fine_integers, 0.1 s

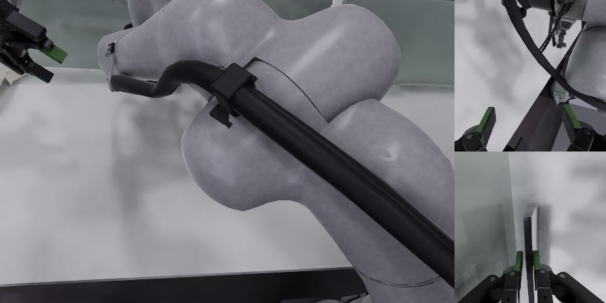R 667 62 74, 34 1 -94, -94 0 -34, 19. L 493 241 233, -21 -80 -57, -23 -52 82, 90. Camera -3 20 742, 51 -16 -84, -8 -99 14
66667,6241,7434,-20324,20326,-3424,1861,49322,24107,23280,21428,-3752,-1001,9018

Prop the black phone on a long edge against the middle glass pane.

67587,5813,7886,-19671,19815,-4550,2743,49307,24094,23274,21427,-3756,-998,9050
